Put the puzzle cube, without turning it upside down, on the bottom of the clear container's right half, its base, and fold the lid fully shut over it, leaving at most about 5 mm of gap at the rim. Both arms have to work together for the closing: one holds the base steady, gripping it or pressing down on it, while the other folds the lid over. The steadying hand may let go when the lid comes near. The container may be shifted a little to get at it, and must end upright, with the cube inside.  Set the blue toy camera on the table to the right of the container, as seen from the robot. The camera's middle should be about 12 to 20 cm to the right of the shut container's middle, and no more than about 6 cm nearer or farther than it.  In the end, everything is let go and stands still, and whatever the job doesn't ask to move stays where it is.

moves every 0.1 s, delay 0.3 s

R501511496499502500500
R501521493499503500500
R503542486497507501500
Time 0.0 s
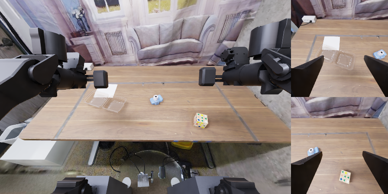C546 R570562334502563578600498499087 L444568336498563578600501502087

R504557480496510501500
R505567476496511501500
R505567476496511501500
R505566477496512501500
R505565477496512501500
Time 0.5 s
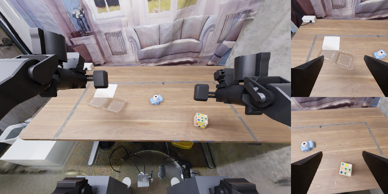C546 R571585326511568573599498487086 L444568336498563578600501502087

R504549483497508501500
R503532489498505501500
R501513496
R500504499
hold
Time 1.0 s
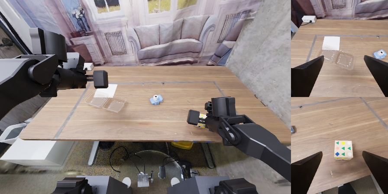C546 R573612316521572566596498472086 L444568336498563578600501502087

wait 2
R502505505
R503512509
R505520514
R506524517
R506521516
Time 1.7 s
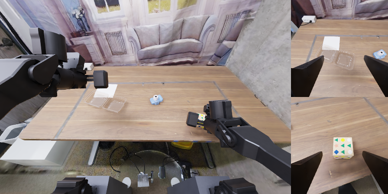C546 R574616318522572566595498470086 L444568336498563578600501502087

R504517513
R502510507500500499460
R501503502500500499460
R500500499500500500473
R500500500500500500493
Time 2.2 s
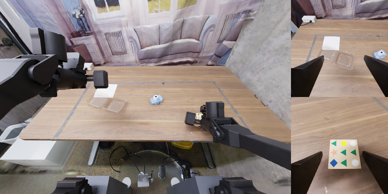C546 R576625324521572566596499470071 L444568336498563578600501502087

R500500500500500500494
R500500500500500500494
R500500500500500500494
R500500500500500500504
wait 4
R497490500500498500500 L492506502500500500494
R494480501500497500500 L485511504501499500494
R480463505500492500500 L471521508501498500486
R468451508500488500500 L463527512502498501489
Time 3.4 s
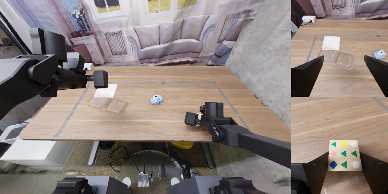C546 R576624324522572566596498471051 L443569336498563578600501502081

R450461512501480500500 L458531512502498501481
R437478514501473500500 L459531512502499501493
R430491516500470500500 L459531512502498500479
R430494517500470500500 L458531513
R430496516501471500500 L458531513502498501478
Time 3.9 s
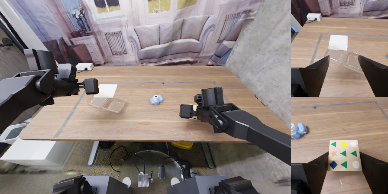C546 R556608329503572569600498498051 L425582341495561579600501506044

R429496516501471500500 L458530513502498501494
R429497516500471500500 L462534511502498501477
R429497516501471500500 L466537510502498501493
R430498516501475500500 L475542508501499501488
R430499516501478500500 L482545506501500500506
